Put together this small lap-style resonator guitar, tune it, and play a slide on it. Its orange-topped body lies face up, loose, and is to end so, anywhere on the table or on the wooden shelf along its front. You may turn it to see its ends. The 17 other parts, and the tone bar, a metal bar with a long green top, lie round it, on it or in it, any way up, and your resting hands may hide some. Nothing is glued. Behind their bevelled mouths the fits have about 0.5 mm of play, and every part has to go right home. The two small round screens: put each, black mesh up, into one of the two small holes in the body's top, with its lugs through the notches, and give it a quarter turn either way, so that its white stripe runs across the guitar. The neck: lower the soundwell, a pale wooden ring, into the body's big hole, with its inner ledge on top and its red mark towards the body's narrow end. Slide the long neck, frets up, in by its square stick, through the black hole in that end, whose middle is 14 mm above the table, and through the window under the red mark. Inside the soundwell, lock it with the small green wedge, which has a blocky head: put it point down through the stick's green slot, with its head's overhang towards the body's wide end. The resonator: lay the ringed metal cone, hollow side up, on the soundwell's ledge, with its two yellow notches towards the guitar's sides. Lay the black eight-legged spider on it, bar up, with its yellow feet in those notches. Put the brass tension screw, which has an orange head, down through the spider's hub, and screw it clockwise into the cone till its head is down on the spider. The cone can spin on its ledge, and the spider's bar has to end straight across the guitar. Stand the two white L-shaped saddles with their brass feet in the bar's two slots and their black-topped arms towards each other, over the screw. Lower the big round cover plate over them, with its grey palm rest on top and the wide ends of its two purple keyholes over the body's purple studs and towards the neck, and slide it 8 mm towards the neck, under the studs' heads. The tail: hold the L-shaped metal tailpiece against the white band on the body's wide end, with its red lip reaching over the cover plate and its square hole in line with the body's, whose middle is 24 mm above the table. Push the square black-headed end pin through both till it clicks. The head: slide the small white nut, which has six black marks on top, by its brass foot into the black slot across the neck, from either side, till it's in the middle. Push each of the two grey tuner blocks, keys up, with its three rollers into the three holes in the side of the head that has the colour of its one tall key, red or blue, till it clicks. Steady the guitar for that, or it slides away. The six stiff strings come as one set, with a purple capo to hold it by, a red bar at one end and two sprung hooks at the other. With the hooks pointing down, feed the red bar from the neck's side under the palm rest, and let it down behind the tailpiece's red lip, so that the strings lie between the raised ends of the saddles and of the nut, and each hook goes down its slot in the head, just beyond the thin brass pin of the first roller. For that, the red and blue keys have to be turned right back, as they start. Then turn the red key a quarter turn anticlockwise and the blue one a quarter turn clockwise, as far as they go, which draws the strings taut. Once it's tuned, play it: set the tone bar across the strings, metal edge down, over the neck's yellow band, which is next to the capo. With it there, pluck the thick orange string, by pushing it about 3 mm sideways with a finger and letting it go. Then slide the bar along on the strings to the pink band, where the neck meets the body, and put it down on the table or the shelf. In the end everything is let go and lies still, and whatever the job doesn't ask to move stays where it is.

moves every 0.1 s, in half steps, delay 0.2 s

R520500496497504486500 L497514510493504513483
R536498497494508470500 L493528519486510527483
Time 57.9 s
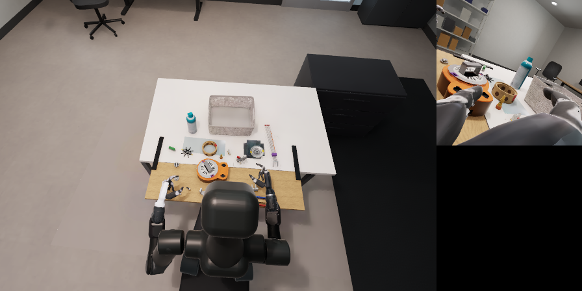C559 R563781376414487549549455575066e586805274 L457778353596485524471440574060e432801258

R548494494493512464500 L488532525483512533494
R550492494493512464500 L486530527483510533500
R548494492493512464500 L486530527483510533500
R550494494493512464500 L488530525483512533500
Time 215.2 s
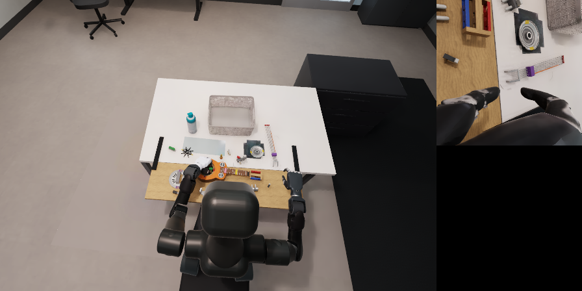C559 R604777370474571565513436576023e606796273 L499806389548585477542501591015e457797319

L506514500503500510490
L504508500
L504504500
L502502500
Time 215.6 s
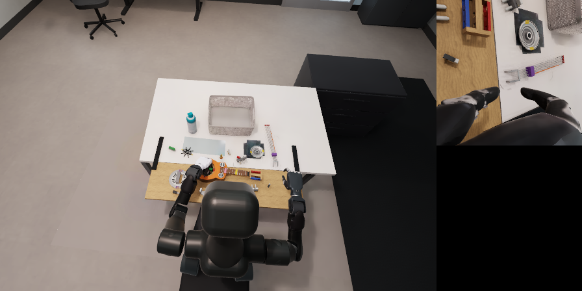C559 R604777370474571565513436576023e606796273 L499808390542588479542502591015e457797319

hold
L502502502500498496490
L504502504497496492490
L502504502
hold
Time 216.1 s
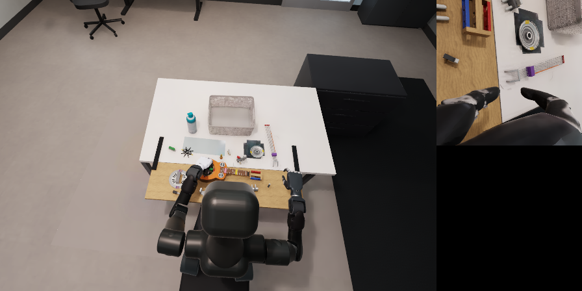C559 R604777370474571565513436576023e606796273 L499808390543588479541501591015e457797319

hold
hold
L502502500502500500490
L504506498504502500490
L502508496
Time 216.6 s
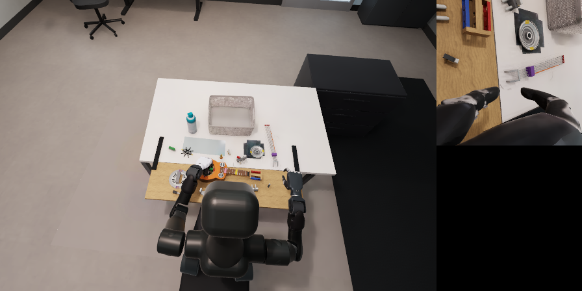C559 R604777370474571565513436576023e606796273 L500808391545587480541501591015e457797319

L500510496
L500506498
L502504498
L500502498
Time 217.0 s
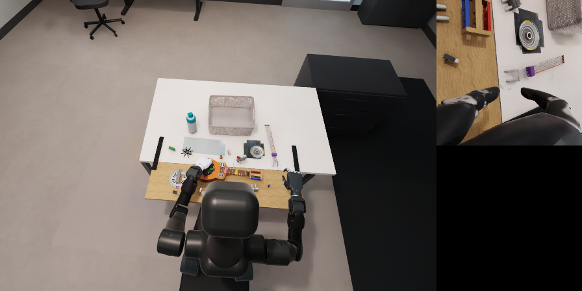C559 R604777370474571565513436576023e606796273 L499810390545587480541500591015e457797318

L498502496500500502490
L496502496
L496502498
L498500502
L498500504
L502498504
L504500502
L504504498
L504504496
L502506496
L498506498e507504493
L500508500
L504514498
L502512498
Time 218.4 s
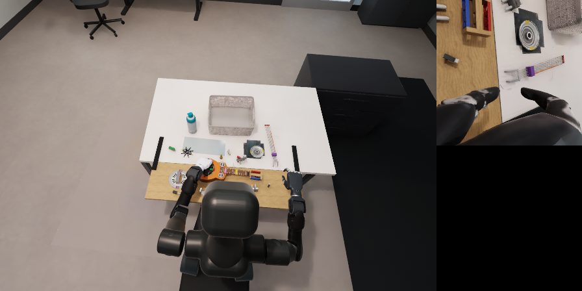C559 R604777370474571565513436576023e606796273 L500810390545587480541500591015e458798318

L502506498
L502504498
L502504498
L502504498
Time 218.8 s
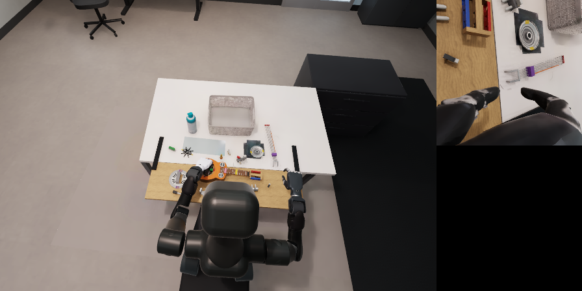C559 R604777370474571565513436576023e606796273 L500811390545587481541499591015e459798317

L502504498
L502504498
L502504498
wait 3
L500502498
L500504498
L498504498
L500500500
hold
L498498500
L498498498
hold
L498498498500500500514
L498498498500500500514
L496498500500500500510
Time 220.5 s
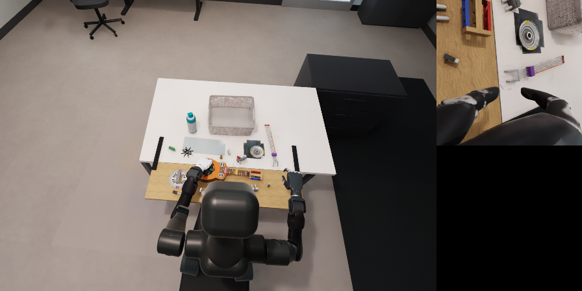C559 R604777370474571565513436576023e606796273 L500811390545587481541499591015e459798317

L496496502
L498494502
L498496502
hold
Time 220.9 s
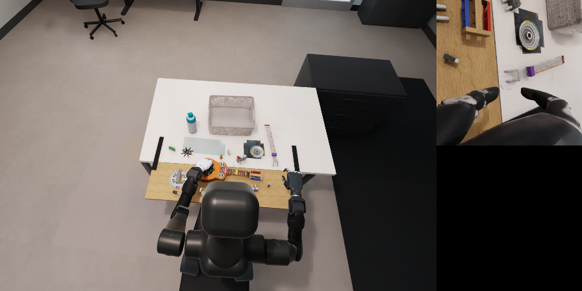C559 R604777370474571565513436576024e605797274 L500812390545587480541500591019e458798317

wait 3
R491510519500514504520 L496476502499500490500
R481522538501528510520 L492452503499500482500
R460528551501528518511 L466442503504494480500
R456528556500528520505e371532570 L450442502510490479500
R467516539501516516500e392522555 L458466499507492487500
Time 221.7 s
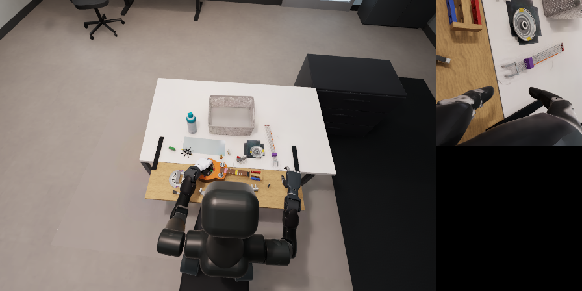C559 R604781375483571569528437572040e596800279 L499805389554582479541496591019e457798317

R463512537501512518500 L449480494510490497500
R475518538497520516500 L439478491514488503500
R471518542497518518500e406496554 L435474489516486505500
R464518547495516518500e400488560 L429474490518486505500e451506468
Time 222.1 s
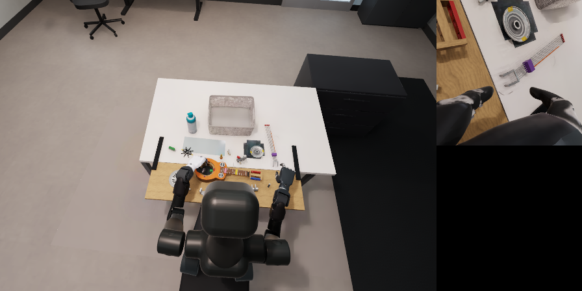C559 R601785382488571570544441568041e578803289 L489798389559580489536486592019e451799314

R464522551494516521500 L429474488520486504500e451506464
R462518551494514521500 L427478488518486505500
R470520551492514521500e431466560 L431476485516486505500
R470520557490512521500e431460566 L429474486518486505500
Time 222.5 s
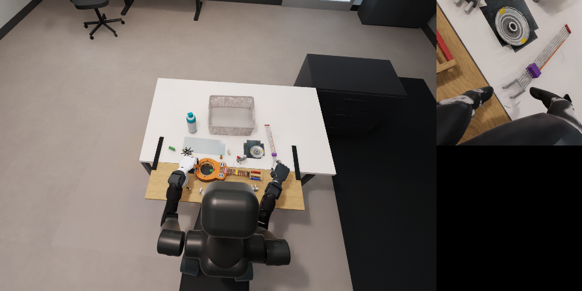C559 R596791391488573567558451565041e563800300 L476792387557582506528474593019e444800308

R464520557490510521500 L433474487518486503500
R461516559487506519500 L433478485516486505500
R467518561485504519500 L431476485516488505500
R471518561485502517500e473444564 L433476487516488505500
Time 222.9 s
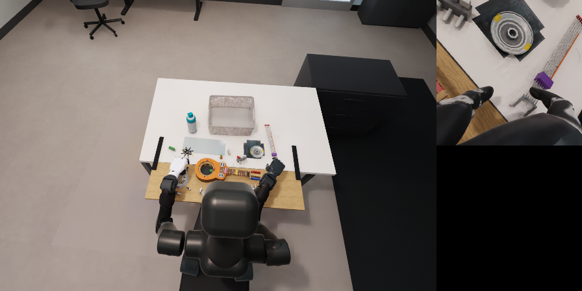C559 R591797401484578561569465563041e554793311 L463787385554581521520463591019e437801301

R473518562481496516500e481438568 L429476488518486505500
R463518567481490518500 L431474485518486505500
R469512563483490513500 L437478487514488505500
R484508555487490507500 L445482488512490503500
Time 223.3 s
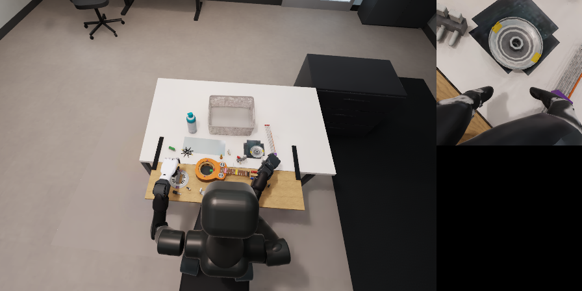C559 R585805412472583548571484568041e552784322 L450781383550579536513452587019e432801295

R494508549488490505500e518442549 L453484490512490503500e492502479
R495506541490492503500e514444545 L459488491510492503500
R489498537492492505500 L469490494508494501500
R494494525496494502500 L482494495
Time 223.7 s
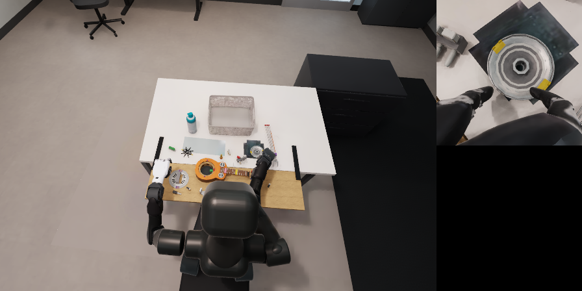C559 R582809420465586538567495574041e555774331 L441777381546576546509444583019e430800291

R503498516 L492498497
R503506512500500500500
R499512510498498500500e503478512
R501508510498498500500e501478514
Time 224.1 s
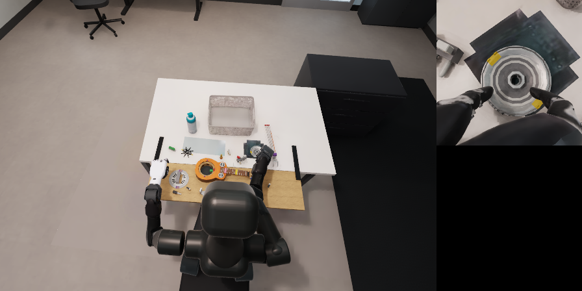C559 R580810424464587534564497577041e557769335 L439777381545575548508443582019e429800289

R495504510
R495504510498498500500
R501506508
R506500506
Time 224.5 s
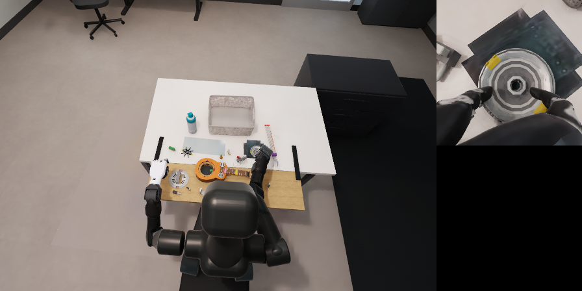C559 R578813425462587532563499578041e558766337 L439777380545575548508443582020e429800289

R510496503
R508498501
R508498501
R508498501
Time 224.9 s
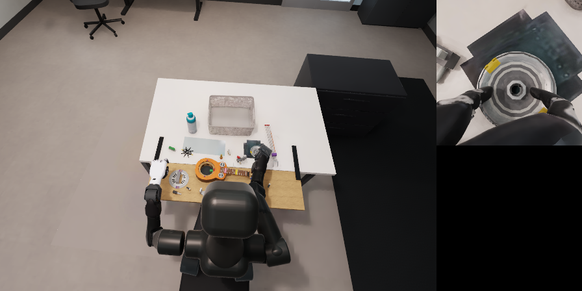C559 R578813426462587531562499578041e559764338 L439777380545575548508443582020e429800289

R508498501
R506498500
R502498500
hold
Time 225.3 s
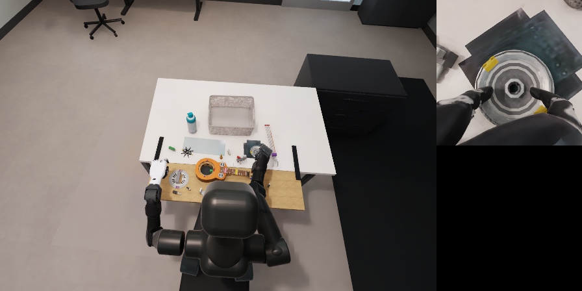C559 R579813426463587532563499578041e560764338 L439777380545575548508443582020e429800289

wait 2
R500508502
R498514504
R500514504500502502500
R500510504
R500510504
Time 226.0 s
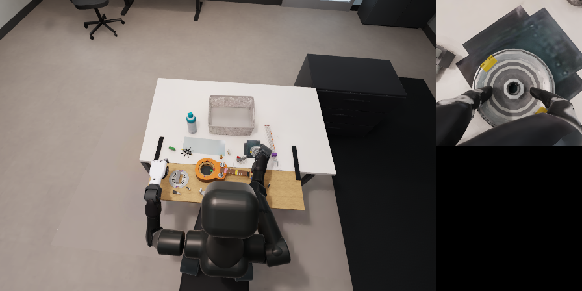C559 R579815427463587532563498577041e561763338 L439777380545575548508443582020e429800289

R498508502
R498506502
R498508502
R498506500
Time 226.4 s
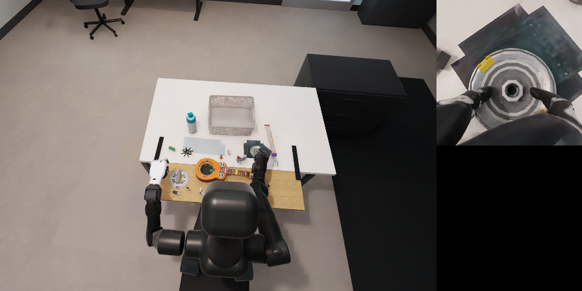C559 R579816428463587533564498577041e563762339 L439777380545575548508443582020e429800289

hold
hold
hold
R500502500500500500466
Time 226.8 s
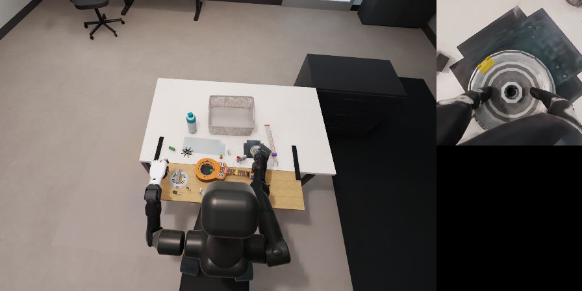C559 R578816428463587533564497577041e564761340 L439777380545575548508443582020e429800289

R500502498500500500466
R500500500500500500488
R500500500500500500492
R498498500500500500492
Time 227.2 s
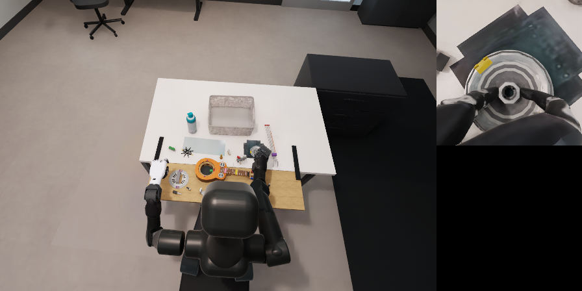C559 R579817428463587533564498577022e564761340 L439777380545575548508443582020e429800289

R498500500500500500492
hold
hold
hold
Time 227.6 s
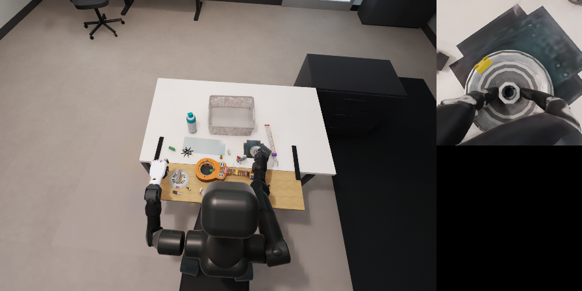C559 R579817428463587533564498577022e563761340 L439777380545575548508443582020e429800289

hold
R500488498
R498476498
R498464502
R492460505
R496472504
R496488504
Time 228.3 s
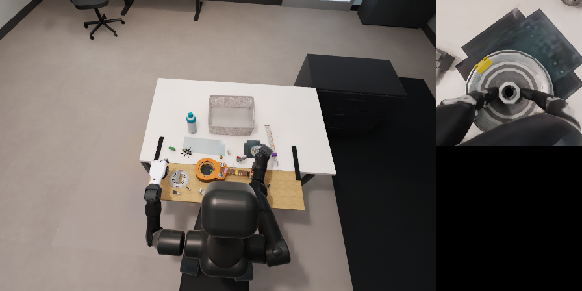C559 R579812427463587532565500576022e561762339 L439777380545575548508443582020e429800289

R496496502
R498496502
R496498502
R498496502
R498496502
hold
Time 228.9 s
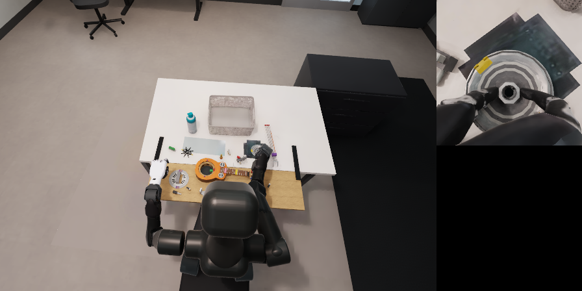C559 R579811427463587533565499576022e560762339 L439777380545575548508443582020e429800289

hold
hold
hold
hold
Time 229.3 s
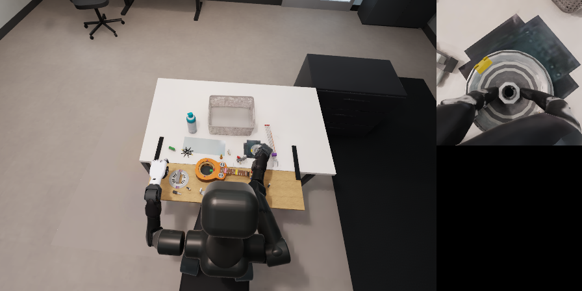C559 R579810427463587533565499576022e559762339 L439777380545575548508443582020e429800289

R483484509504490500490
R466468521508482499490
R446452528514476499490
R434442531516472501490
R422442526514468501490
R417444521514466499490
